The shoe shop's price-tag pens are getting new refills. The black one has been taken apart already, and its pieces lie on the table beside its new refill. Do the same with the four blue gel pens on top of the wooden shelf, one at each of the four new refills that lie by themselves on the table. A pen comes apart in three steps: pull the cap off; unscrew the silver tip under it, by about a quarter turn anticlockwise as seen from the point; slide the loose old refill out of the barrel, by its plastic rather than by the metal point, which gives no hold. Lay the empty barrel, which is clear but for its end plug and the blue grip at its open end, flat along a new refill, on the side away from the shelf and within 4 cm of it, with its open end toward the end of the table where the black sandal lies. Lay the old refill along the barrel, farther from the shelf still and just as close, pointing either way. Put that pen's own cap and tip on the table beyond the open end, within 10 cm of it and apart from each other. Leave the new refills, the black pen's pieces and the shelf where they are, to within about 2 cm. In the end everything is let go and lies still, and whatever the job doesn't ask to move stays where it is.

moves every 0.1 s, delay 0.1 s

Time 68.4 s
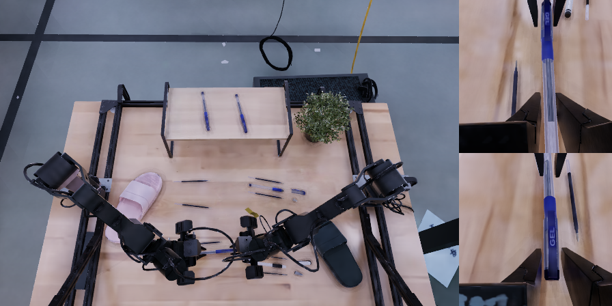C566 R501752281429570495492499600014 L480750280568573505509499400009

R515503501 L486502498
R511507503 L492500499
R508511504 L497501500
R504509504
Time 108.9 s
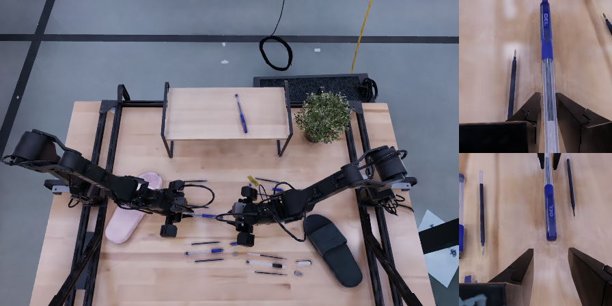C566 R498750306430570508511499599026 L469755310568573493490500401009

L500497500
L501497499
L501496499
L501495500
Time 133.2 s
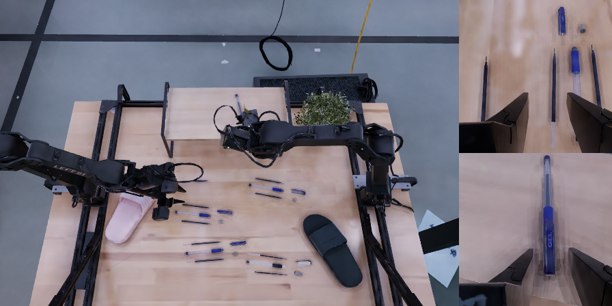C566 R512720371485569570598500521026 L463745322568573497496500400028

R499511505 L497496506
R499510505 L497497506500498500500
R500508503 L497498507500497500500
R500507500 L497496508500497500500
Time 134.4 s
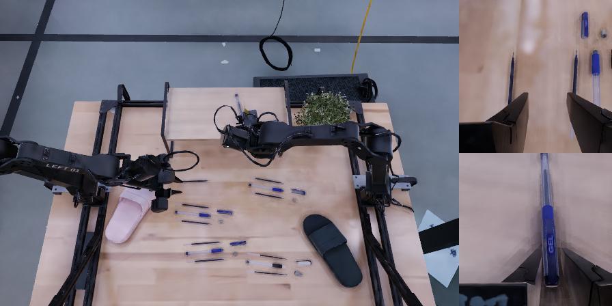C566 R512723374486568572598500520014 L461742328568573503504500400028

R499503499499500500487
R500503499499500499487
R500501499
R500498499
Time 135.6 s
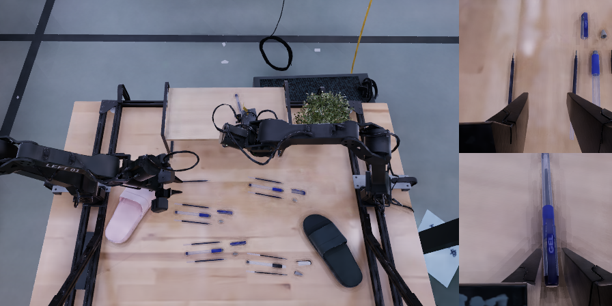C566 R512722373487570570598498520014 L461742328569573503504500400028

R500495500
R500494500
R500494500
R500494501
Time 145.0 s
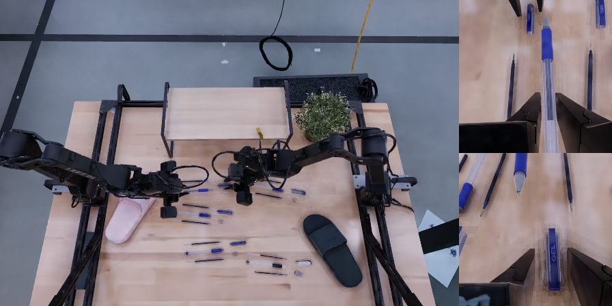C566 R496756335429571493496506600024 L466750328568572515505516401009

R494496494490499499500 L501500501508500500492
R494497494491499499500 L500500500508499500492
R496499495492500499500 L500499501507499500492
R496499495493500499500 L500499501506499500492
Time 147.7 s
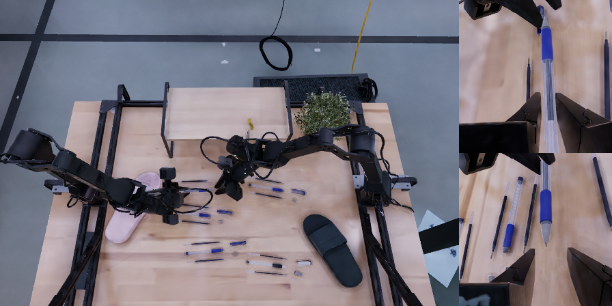C566 R488751328431562464497548588024 L466750329567564539504548413009

R492500498
R492499500
R493500499
R496500500
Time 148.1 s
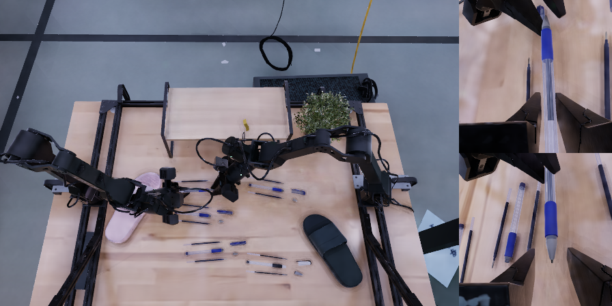C566 R485751327431562464497548588024 L466750329567564539504548413009

hold
R500500500500500500476
R499500500500500500476
R500500500500500500487
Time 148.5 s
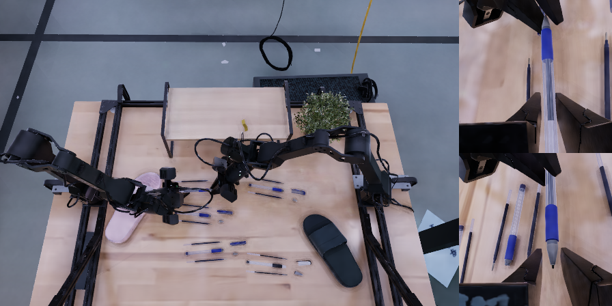C566 R484751327431563464497548588011 L466750329567564539504548413009

R500500500500500501493
R500500500508500501493 L499500500492500500492
R500500500516500501493 L500500499484500499492
R500501501521501501493 L500500499479500499492
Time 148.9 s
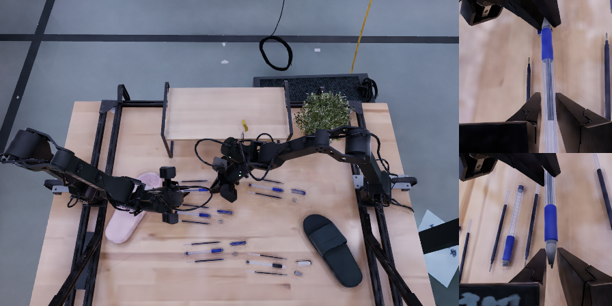C566 R484751328430563465497546589008 L466750329567565537504547412009

R501501501521501501493 L499501499479501499492
R501500501520501501493 L499500500480501499492
R501500500520501501493 L499501499480501499492
R501500501521501501493 L499501499479501499492
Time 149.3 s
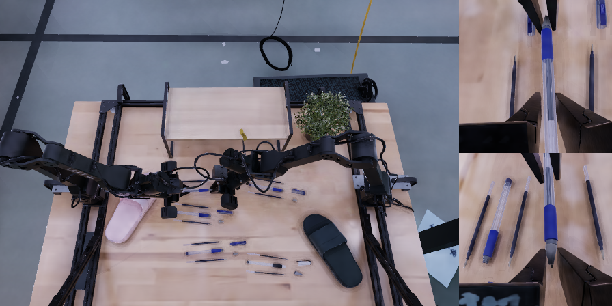C566 R484751328430570488497514599008 L466750328568572514504515401009

R501500501521501501493 L499501499479500499492
R501500501521501501493 L499500499479500499492
R501501500520500501493 L499500499479501499492
R501500500520500501493 L500500499479501499492
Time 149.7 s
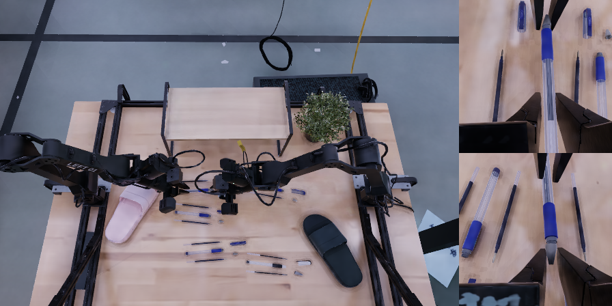C566 R485751329429570509497484599008 L466750328569572492504486401009

R501500500520501501493 L500500500479501499492
R501500501521501501493 L500500500479500499492
R501500501521501501493 L500500500480500499492
R505500500512500500493 L500500500488500500492
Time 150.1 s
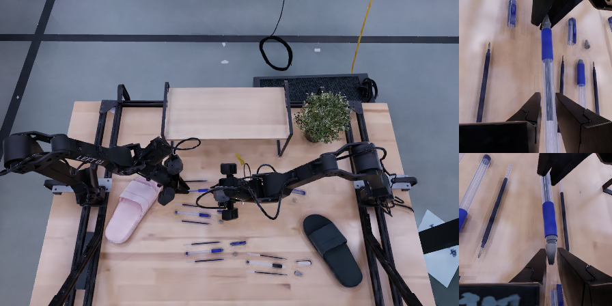C566 R485751330428564529498457590008 L466749328570565471502458409009

R509500499504500500493 L500500500496500500492
R511502499
R511501500
R508502499493499500493 L500500500505500501492
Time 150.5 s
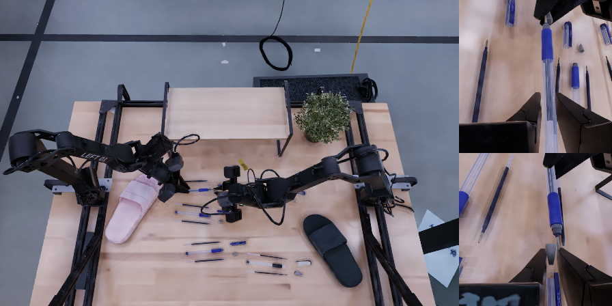C566 R488751329428562533497450586008 L466749328570563468503452412009

R506506499486499500493 L499500500509500501492
R505508499482499499493 L500500500512499501492
R505509499483499499493 L500501501512499500492
R504507498483499499493 L499501500512500501492
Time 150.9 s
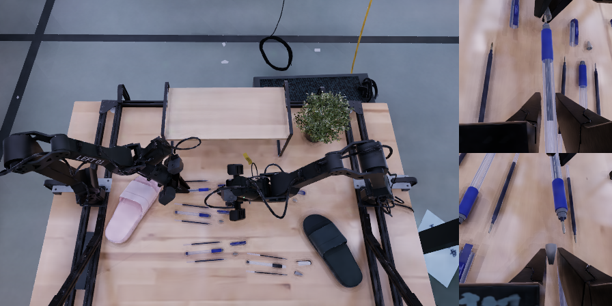C566 R490753329428566523496464593008 L466749328570567474504461408009

R504508498483499499493 L499501501512500501492
R503508498482499499493 L500500500512500501492
R503508499483500499493 L500500501512499500492
R504509498488500499493 L500500500512499501492
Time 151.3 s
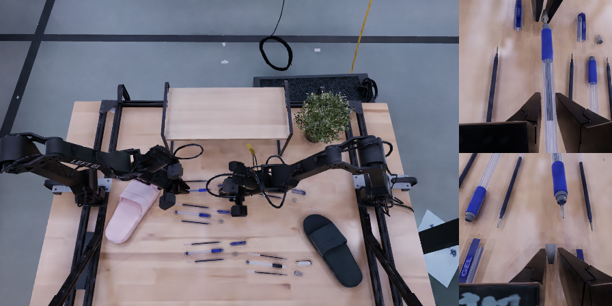C566 R492756328429571504496490599008 L466750328569571487504479402009

R504508498493500500493 L500500500512499501492
R503508499 L500499501512500501492
R501507500 L500500501512500500492
R501504501500500500514 L500500501507500500492
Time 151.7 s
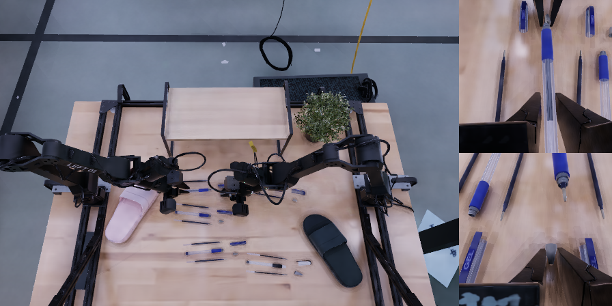C566 R493759328429571498496499600008 L466750328568573498504494400009

R500501501500500500512
R500498500500500500510
R500495499
R500493500
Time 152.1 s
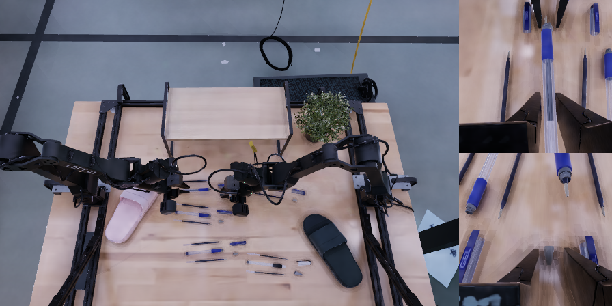C566 R493759328429571498497499600018 L466750329568573503505500400009

R499492500
R498492501
R498493501
R498494501
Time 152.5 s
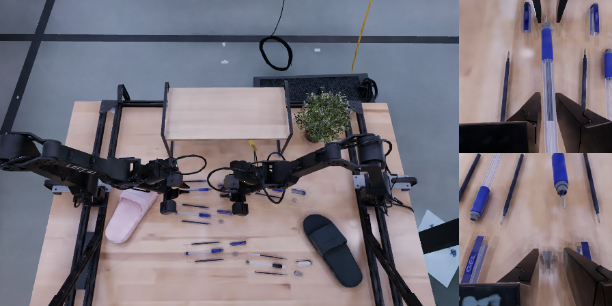C566 R493757328429571498497499600018 L466750329568573503505500400009

R497495501
R497496501
R496495501
R497496502
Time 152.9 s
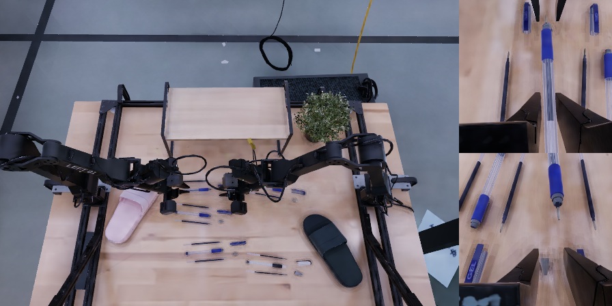C566 R492755328429571498497499600018 L466750329568573503505500400009

R497496501
R498498501
R498497500
R498496500
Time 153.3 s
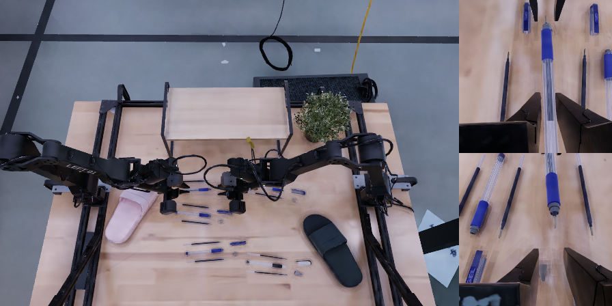C566 R490754329429571498497499600018 L466750329568573503505500400009

R498496501
R498496501
R497496500
R497495500
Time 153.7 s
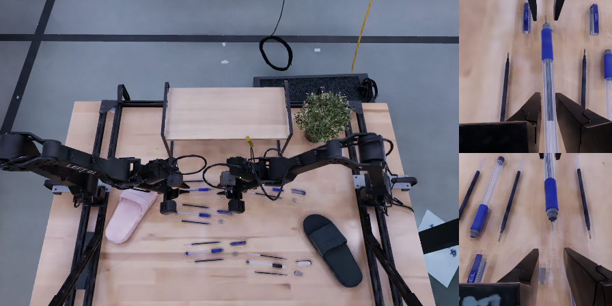C566 R490753329429571498497499600018 L466750329568573503504500400009

R498496500
R498497501
R499498500
hold
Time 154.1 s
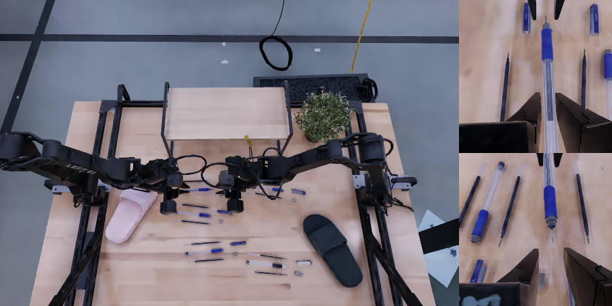C566 R489752329429571498497499600018 L466750329568573503504500400009

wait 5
R497500500
R494499500
R492498500
R492499499
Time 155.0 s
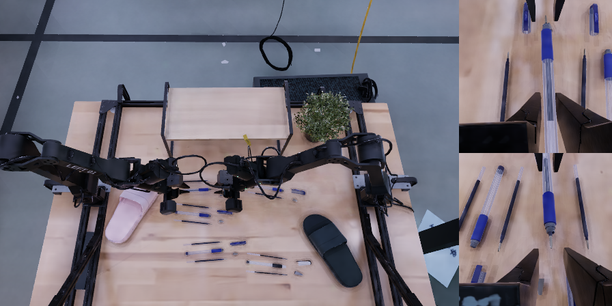C566 R487751329429571498497499600018 L466750329568573503504500400009

R493500499
R493500499
R496500500
hold
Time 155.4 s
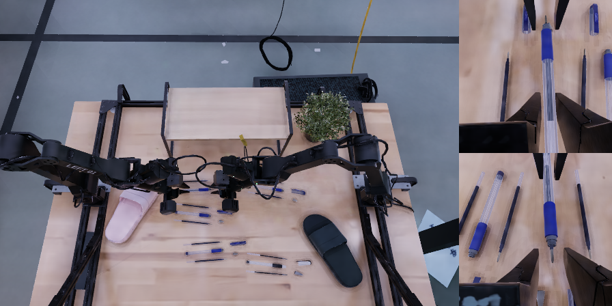C566 R485751329429571498496499600018 L466750329568573503504500400009

R500501499500500500482
R499501500500500500482
R500501500500500500491
hold
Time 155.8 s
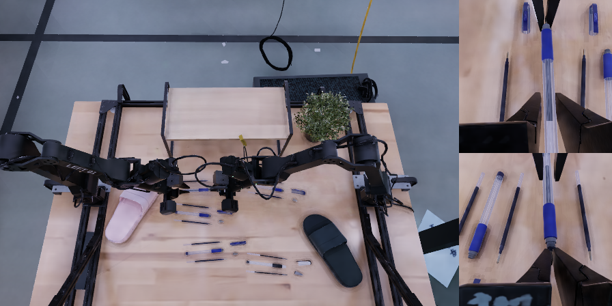C566 R485751329429571498496499600001 L466750329568573503504500400009

R502500500 L498500500
R503500500 L496500499
R509501500 L491501499
R513500501 L487501499
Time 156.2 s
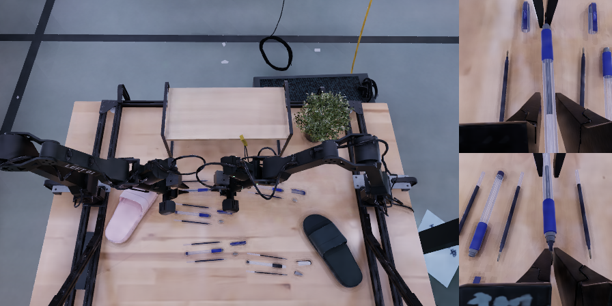C566 R485751329429570498496499600001 L465750328569573503504500400009

R512501501 L488501499
R511501500 L488501500
R513501501 L487501500
R515501501 L484502499
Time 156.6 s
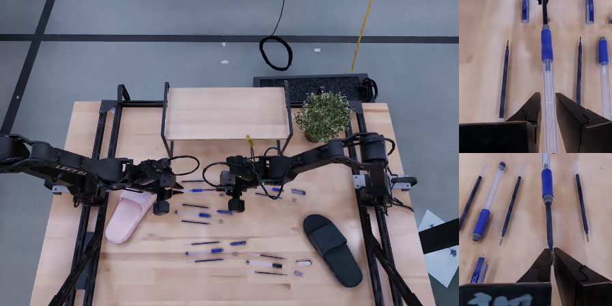C566 R490751329429570498497499600001 L460749328569573503504500400009

R512500501 L488501499
R511500501 L489501500
R513501500 L486502499
R515501501 L484502499
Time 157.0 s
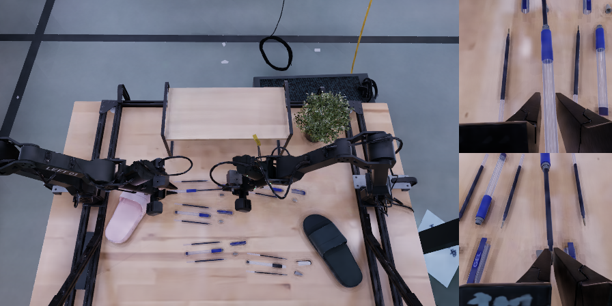C566 R495751329429570498497499600001 L455749328569572503504500400009

R510500501 L490502500
R506500501 L494500500
R506500500 L494500500
R506501498 L494502502
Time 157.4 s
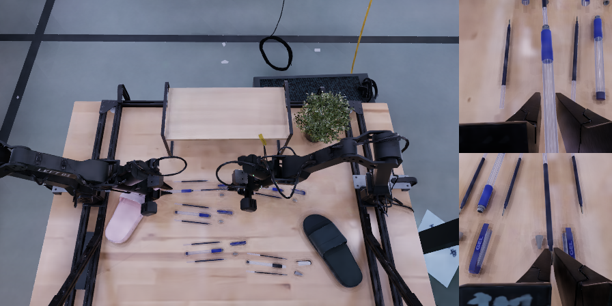C566 R499751330429570498497499600001 L452750328569572503504500400009

R503500495 L496501505
R500500493 L500500507
R497500493 L502501506
R492500497 L508502505
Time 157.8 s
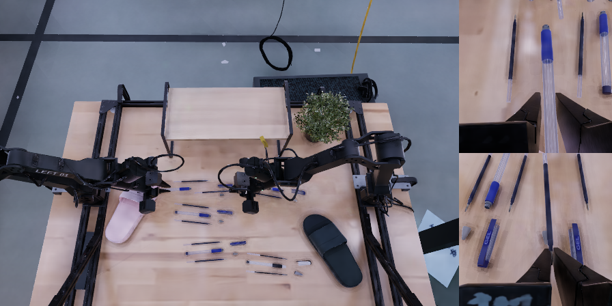C566 R500751327429570498496499600001 L450750330569573503505500400009

R487502499 L511503504
R488502500 L510503502
R489502500 L510504502
R487503500 L511504502
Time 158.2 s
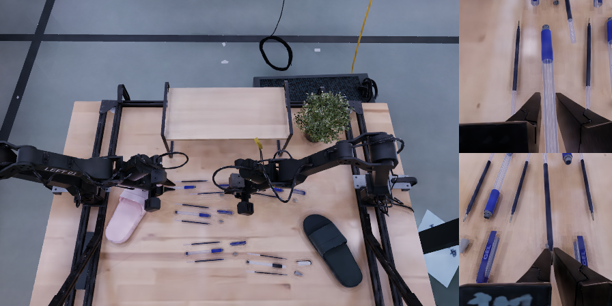C566 R496752327429570498496499600001 L454751331569573503505500400009

R488502500 L510503502
R489503500 L510504503
R488503500 L511505503
R489502500 L510503502
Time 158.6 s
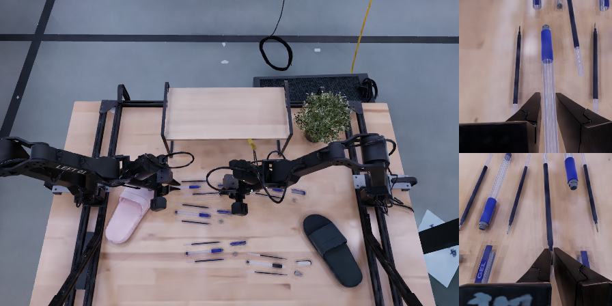C566 R491754327429570498496499600001 L458752332568573503505500400009

R489503500 L510504502
R488505500 L511506503
R489505501 L509505502
R490506500 L508507501
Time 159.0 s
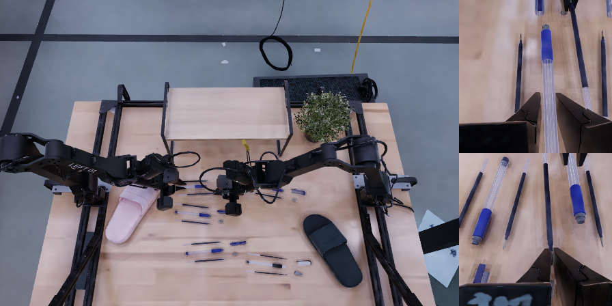C566 R487755327429570498496499600001 L462754333568573503505500400009

R490508499 L508510501
R493508499 L506508501
R496506500 L503506501
R499506500 L500507500
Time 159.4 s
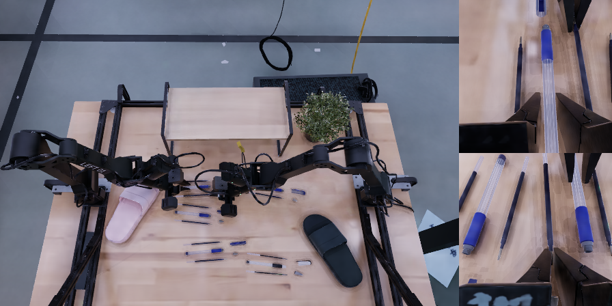C566 R484758327429571498496499600001 L466757333569573503504500400009

R499503499500500500514 L500504500501500500514
R500501500500501499513 L499502500501500500512
R500498500500500500510 L499499500500500501510
R500495500 L499496500
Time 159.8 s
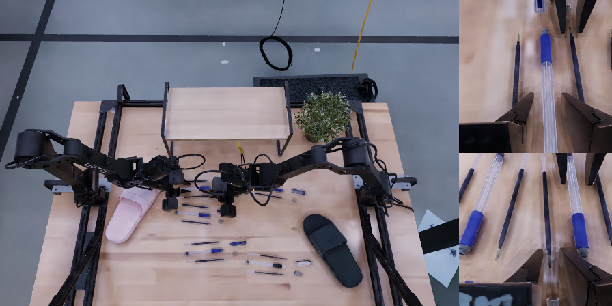C566 R484759327429571498497499600012 L466758333569573503504500400019

R502492500 L499491500
R504490500 L498488500
R507489500500500499514 L497486500500500500508
R508490501500500499514 L495486500500500500508
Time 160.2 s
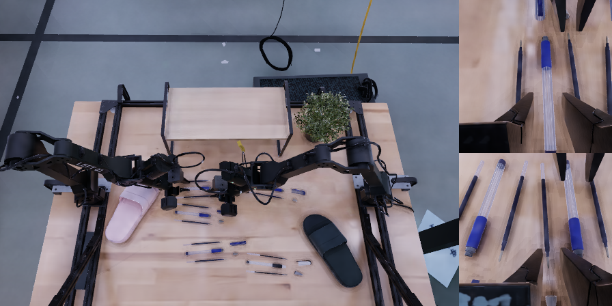C566 R484756327429571498497499600015 L465754333568573503504500400021

R509491501500500500509 L494487500500500500505
R509491501 L494487500
R510492500 L494487500
R510492500 L493487500
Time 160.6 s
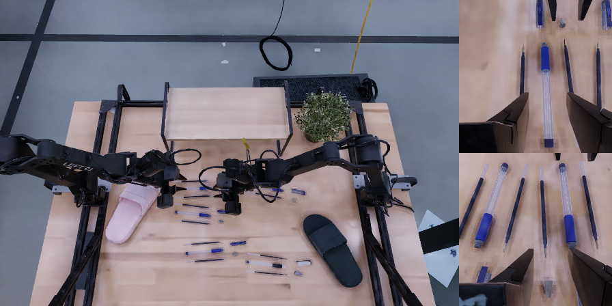C566 R487753327429571498497499600026 L463749333568573503504500400027

R506496500 L496492500
R502499499 L498498500
hold
hold
